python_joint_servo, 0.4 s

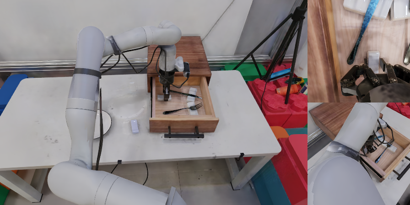R joints -138 -78 326 -66 -53 -84 -29, 597 26 50, 1 -1 -100, -94 -35 -1, 41. Camera -122 -175 829, 63 24 -74, 35 -94 0
arm.servo_j([-2.415, -1.367, 5.684, -1.147, -0.921, -1.462, -0.508])
arm.gripper.move(0.041)

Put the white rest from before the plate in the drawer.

arm.servo_j([-2.381, -1.377, 5.698, -1.103, -0.899, -1.520, -0.531])
arm.gripper.move(0.042)
